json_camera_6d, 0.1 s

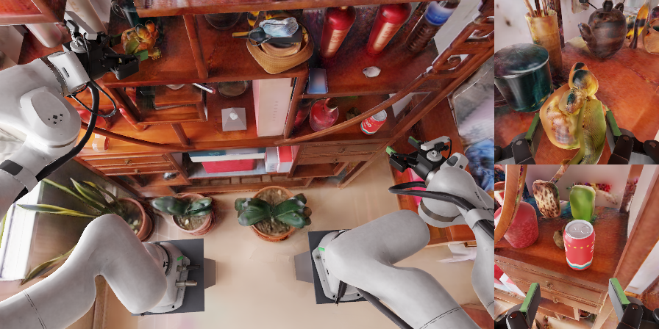R 520 -71 1056, -35 -61 71, 92 -38 12, 83. L -282 -302 777, 64 -55 55, 74 64 -22, 74. Camera 1122, -1 -32 -95
{"right": {"position": [0.520, -0.071, 1.056], "rotation": [-0.200, -0.693, -0.693, 0.916, -0.382, 0.118], "gripper": 0.083}, "left": {"position": [-0.282, -0.302, 0.777], "rotation": [0.231, -0.539, -0.810, 0.736, 0.641, -0.217], "gripper": 0.074}}

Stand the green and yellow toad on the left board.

{"right": {"position": [0.520, -0.071, 1.056], "rotation": [-0.200, -0.693, -0.693, 0.916, -0.382, 0.118], "gripper": 0.082}, "left": {"position": [-0.283, -0.299, 0.775], "rotation": [0.217, -0.543, -0.811, 0.737, 0.636, -0.229], "gripper": 0.035}}
